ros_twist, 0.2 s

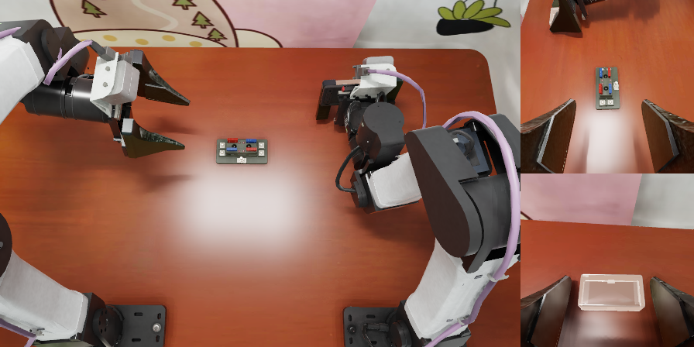R 444 -175 23, 97 7 -21, 8 -100 0, 83. L 315 118 147, -3 -97 -25, -100 3 1, 70. Camera 103 -9 675, 24 0 -97, 1 -100 0

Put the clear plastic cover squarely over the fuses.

right_twist: {linear: {x: -0.002, y: 0.005, z: 0.002}, angular: {x: -0.02, y: 0.07, z: 0.00}}
right_gripper: {position: 0.083}
left_twist: {linear: {x: 0.000, y: 0.000, z: 0.000}, angular: {x: 0.00, y: 0.00, z: 0.00}}
left_gripper: {position: 0.070}
